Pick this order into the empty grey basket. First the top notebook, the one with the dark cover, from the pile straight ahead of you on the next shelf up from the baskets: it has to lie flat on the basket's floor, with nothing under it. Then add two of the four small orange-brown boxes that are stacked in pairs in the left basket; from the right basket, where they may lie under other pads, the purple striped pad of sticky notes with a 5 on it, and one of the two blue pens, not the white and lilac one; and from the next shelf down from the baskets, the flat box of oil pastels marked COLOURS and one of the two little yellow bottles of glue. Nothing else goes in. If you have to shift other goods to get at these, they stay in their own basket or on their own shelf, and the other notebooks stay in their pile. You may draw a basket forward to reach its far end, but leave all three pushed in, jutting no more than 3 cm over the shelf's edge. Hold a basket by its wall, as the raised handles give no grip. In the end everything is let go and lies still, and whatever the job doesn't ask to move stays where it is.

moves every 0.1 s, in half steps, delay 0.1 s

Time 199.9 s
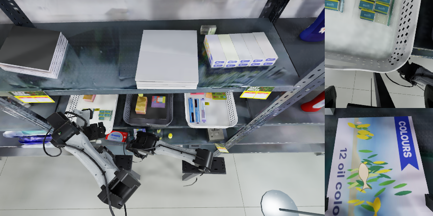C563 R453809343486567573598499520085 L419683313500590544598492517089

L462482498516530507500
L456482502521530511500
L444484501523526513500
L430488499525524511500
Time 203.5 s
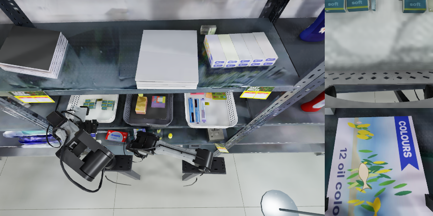C563 R453809343486567573598499521085 L398705332499584554600502498089

L507486520508502494500
L507484520508502496500
L507484520508504496500
L507484520508504496500
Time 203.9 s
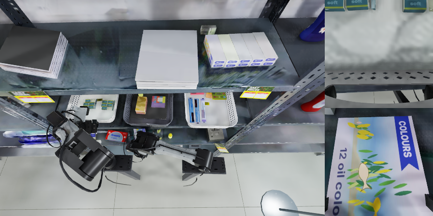C563 R453809343486567572598499521085 L398706332500584554600501498089

L507482520510504496500
L507482520510504496500
L507482520510504496500
L507482520510504496500
L507482520508504496500
L507484520508504496500
L505486516508502496500
L505488514508502498500
L505488514506502498500
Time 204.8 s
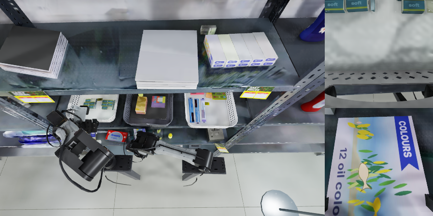C563 R453809343486567572598499521085 L399705333500584554600501498089

L505488512506502498500
L505488512506502498500
L503488512506502498500
L503488512506502498500
L503488512506502498500
L503488512506502498500
L503488512506502498500
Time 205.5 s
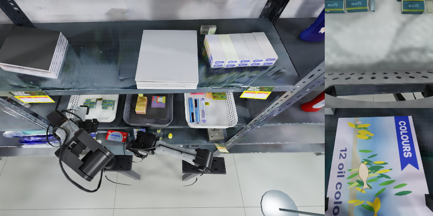C563 R453809343486567572598499521085 L399705333501584555600500498089

L502490510506502498500
L502492508
L502496506
L502496504
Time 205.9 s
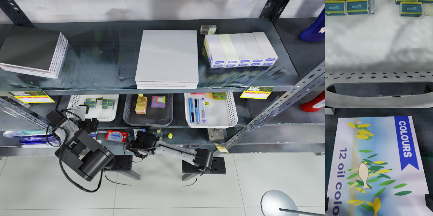C563 R453809343486567572598499521085 L399704334501583556600499498089

L502496504
L502496504
L501498480
L500498458
L497496434
L496498424500506506500
